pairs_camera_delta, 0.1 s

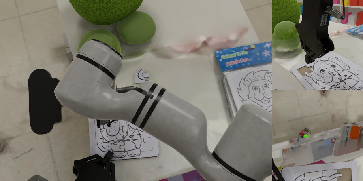R -64 33 859, -2 17 98, -9 -98 17, 0. L -53 128 843, 44 -54 72, 87 45 -19, 0. Camera 839, 0 -39 -92

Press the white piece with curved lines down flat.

R: position x=+0 y=+1 z=+0 rotation rx=-0.1 ry=+0.1 rz=-0.1 | L: position x=+0 y=+0 z=+0 rotation rx=-0.1 ry=-0.1 rz=+0.1
